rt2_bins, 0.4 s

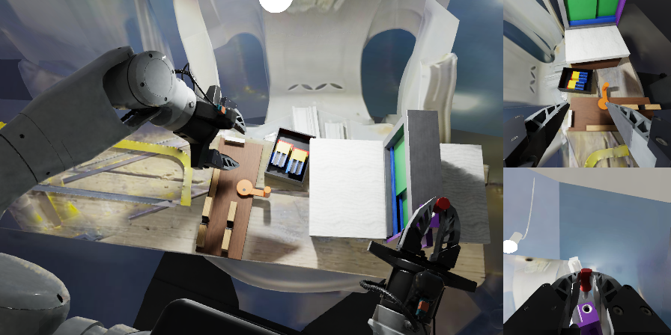R 324 -174 291, 99 -3 12, -3 -100 0, 16. L 361 154 125, 10 -57 -82, -99 -17 0, 60. Camera 88 22 992, 27 10 -96, 35 -94 0

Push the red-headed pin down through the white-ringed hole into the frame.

0 128 128 128 128 128 128 255 128 128 128 128 128 128 62
